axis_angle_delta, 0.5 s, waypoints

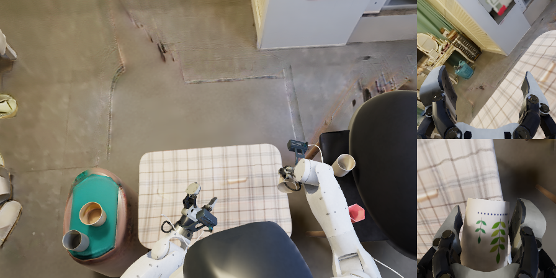R 456 -286 106, 32 10 -94, -22 -96 -18, 64. L 376 33 230, 82 -56 6, -38 -63 -67, 94. Camera 58 41 1375, 41 -2 -91, -7 -100 -1

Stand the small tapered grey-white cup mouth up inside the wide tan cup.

right position: 0.4 6.6 0.6; rotation: 0.97 0.19 -0.16 7.4; gripper: 6.2
left position: -0.6 2.2 0.8; rotation: -0.68 0.70 0.22 6.4; gripper: 9.4
